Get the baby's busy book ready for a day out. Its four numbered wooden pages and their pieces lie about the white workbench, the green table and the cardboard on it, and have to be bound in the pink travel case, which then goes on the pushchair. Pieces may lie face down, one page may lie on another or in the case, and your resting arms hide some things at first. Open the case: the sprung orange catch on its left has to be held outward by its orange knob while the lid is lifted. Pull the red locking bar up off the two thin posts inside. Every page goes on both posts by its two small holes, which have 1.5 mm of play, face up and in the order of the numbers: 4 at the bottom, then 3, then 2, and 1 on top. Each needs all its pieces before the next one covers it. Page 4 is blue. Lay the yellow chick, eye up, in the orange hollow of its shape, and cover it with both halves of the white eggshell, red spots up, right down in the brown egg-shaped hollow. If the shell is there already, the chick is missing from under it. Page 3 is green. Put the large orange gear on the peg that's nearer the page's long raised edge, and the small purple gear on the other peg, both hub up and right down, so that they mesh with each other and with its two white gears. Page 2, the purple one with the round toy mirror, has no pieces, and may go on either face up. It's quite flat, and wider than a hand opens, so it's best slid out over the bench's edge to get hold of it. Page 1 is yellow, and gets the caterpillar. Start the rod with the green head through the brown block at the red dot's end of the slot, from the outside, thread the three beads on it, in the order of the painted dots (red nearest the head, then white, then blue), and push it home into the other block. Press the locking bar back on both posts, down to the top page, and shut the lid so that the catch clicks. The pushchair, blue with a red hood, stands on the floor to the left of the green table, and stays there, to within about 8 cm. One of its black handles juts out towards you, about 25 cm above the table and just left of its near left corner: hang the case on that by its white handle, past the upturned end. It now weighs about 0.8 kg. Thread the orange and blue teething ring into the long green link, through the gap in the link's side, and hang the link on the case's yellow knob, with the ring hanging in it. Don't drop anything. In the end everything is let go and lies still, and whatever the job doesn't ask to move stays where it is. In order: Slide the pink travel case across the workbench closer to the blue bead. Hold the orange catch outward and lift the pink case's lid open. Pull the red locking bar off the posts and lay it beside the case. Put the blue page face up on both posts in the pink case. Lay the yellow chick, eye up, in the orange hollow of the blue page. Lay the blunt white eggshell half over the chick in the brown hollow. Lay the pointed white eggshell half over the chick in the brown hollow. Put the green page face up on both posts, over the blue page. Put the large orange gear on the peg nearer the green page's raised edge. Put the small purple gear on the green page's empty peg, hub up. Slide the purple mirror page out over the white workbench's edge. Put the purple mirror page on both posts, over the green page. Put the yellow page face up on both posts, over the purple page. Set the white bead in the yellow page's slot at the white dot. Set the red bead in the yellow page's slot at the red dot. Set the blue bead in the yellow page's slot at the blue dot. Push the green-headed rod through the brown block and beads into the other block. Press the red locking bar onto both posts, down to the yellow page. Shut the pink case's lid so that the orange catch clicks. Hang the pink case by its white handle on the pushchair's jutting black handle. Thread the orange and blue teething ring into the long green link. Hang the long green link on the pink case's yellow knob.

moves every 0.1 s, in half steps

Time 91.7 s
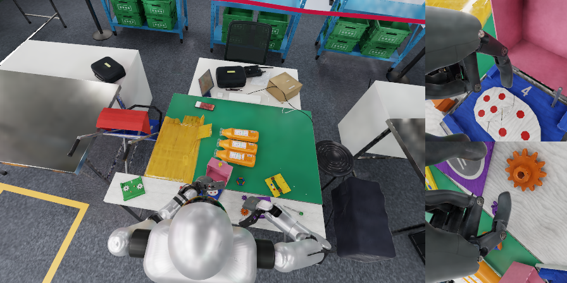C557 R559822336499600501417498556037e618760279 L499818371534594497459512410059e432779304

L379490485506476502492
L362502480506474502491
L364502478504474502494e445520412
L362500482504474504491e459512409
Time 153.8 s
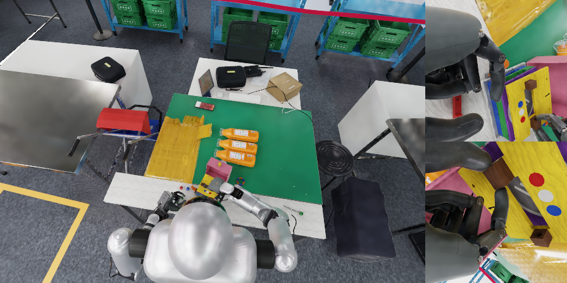C557 R510816366500597524411489545021e581768310 L465806350598509518516519403019e412783264

hold
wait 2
R502494500
R502486500
R500478502
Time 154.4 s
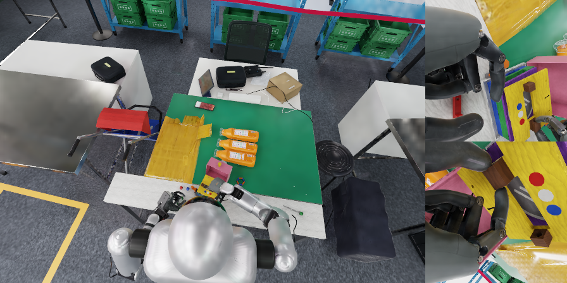C557 R510815365500597522411490545021e581768310 L465806350598509518516519403019e412783264

R498474506
R496480506
R496488506e498504496
R496490506
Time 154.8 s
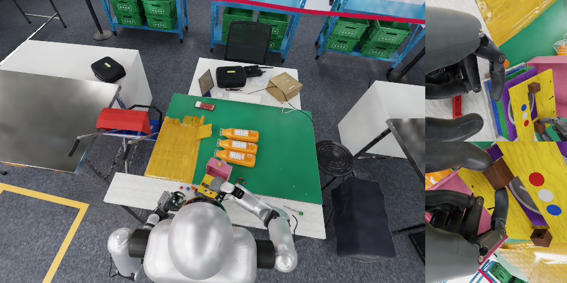C557 R511813366501597523411490545021e582768310 L465806350598509518516519403019e412783264

R494492502
R494492504
R494492504
R496492504
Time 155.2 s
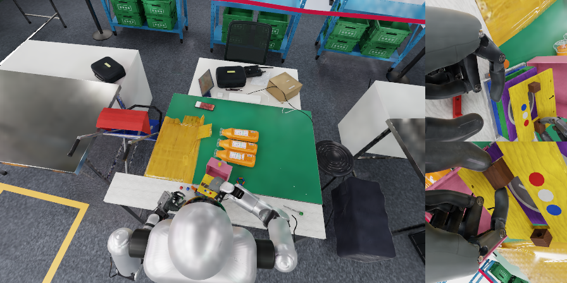C557 R510813366500597523411490545021e582768310 L465806350598509518516519403019e412783264

R498494502
hold
hold
hold
R500504500
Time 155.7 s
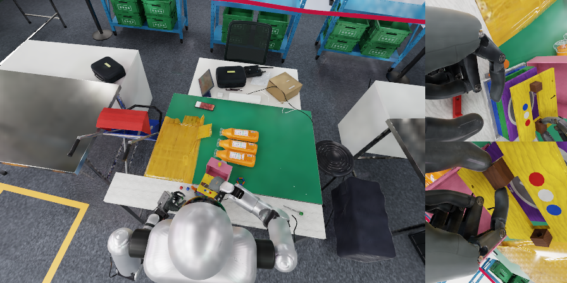C557 R510812366500597523411489545021e581768310 L465806350598509518516519403019e412783264

R500508500
R500510500
R500512498
R500512498
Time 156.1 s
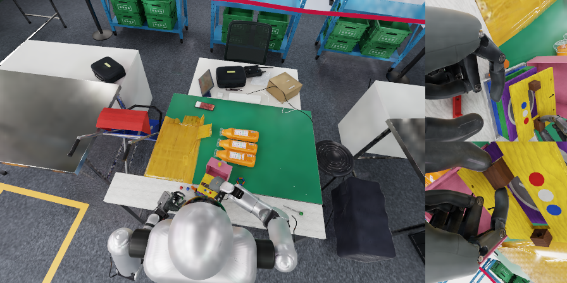C557 R510814366500597524411489545021e581768310 L465806350598509518516519403019e412783264

R500512496
R500512496
R498512496
R498512498
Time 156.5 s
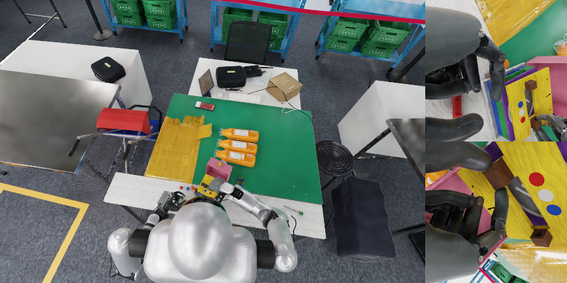C557 R510816366500597524411489545021e581768309 L465806350598509518516519403019e412783264

R498512498
R500512496e493510488
R502514494e493510488
R502514494
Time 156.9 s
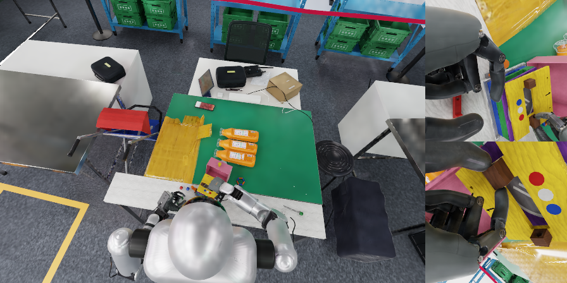C557 R510817367499597525411488545021e579769308 L465806350598509518516519403019e412783264

R504512494
R504508494
R504508494
R504508494
R504508494
R504508494
R504508494
R504508494
R504508496
R504500496
R504492496
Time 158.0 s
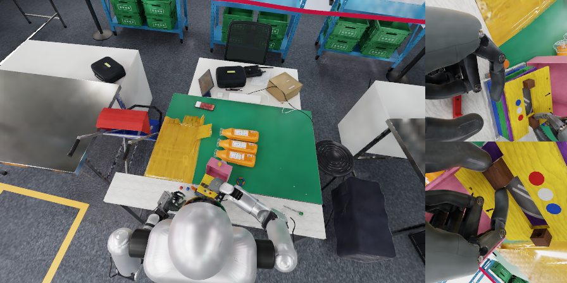C557 R510817366499597524411488545021e579770308 L465806350598509518516519403019e412783264

R502486496
R500482500
R500486504
R502494504
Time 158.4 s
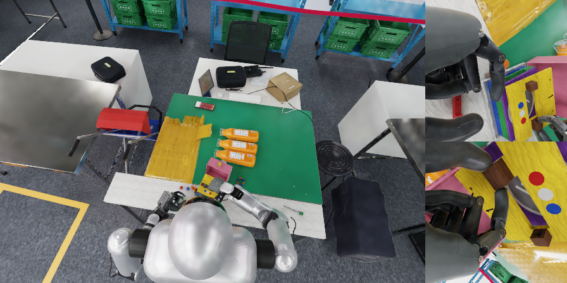C557 R510815366500597523411489545021e580769308 L465806350598509518516519403019e412783264

hold
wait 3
R500494502490502507490
R500492502481502511490
R502492504479500514490
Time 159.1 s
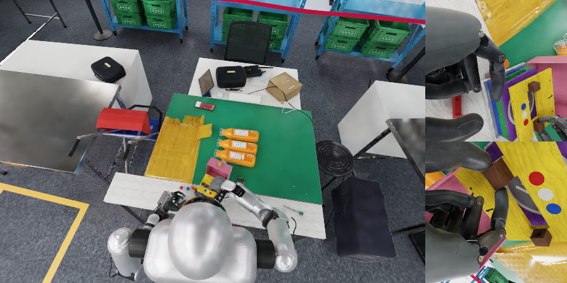C557 R510813366494599514412488546021e580769309 L465806350598509518516519403019e412783264

R498492502479500514490
R498496502488502507490
hold
hold
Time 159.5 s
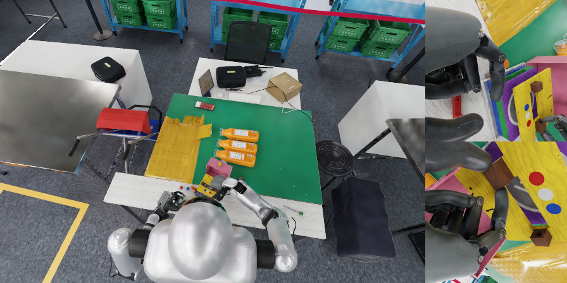C557 R510813366490599507413488548021e580768310 L465806350598509518516519403019e412783264

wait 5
R500504500
R500508500
R500506500
R500508500
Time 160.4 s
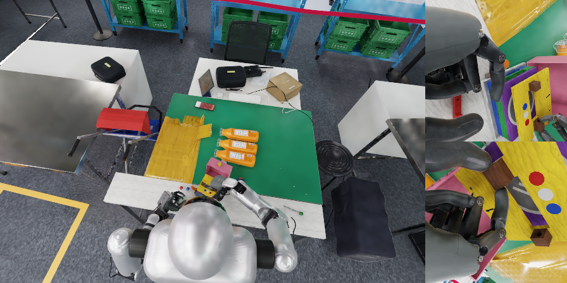C557 R510814366490599507413488548021e580768310 L465806350598509518516519403019e412783264

R500508500
R500508498
R500510498
R502514498
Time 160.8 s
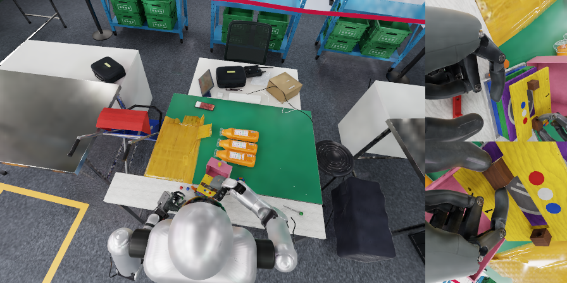C557 R510815366490599507413487548021e579768310 L465806350598509518516519403019e412783264

R502512498
R504508498
R504506500
R504506500
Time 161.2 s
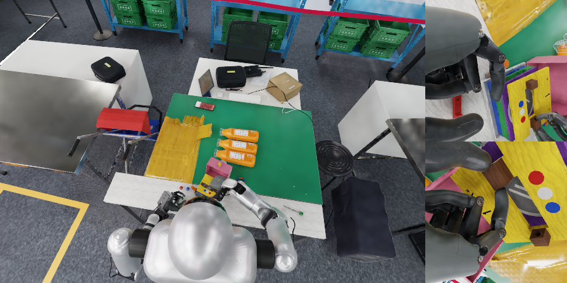C557 R510816366489599507413487548021e579768310 L465806350598509518516519403019e412783264

R504504500
R504504500
R504504500
R504504500
R504504500
R502504500
R502504500
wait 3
R502494500
R502486500
R502480502
